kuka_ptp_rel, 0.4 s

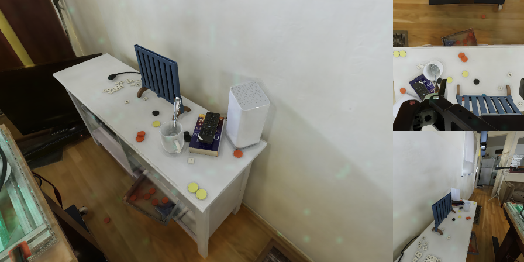R joints 0 -28 5 -129 -2 96 5, 378 21 530, -11 -7 -99, 0 100 -7, 89. Camera 187 -588 593, 50 51 -70, 70 -71 -3

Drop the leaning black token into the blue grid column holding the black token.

PTP_REL {A1 -0.04, A2 4.03, A3 -2.40, A4 1.39, A5 -1.24, A6 3.17, A7 -7.92}
GRIP(45.5)
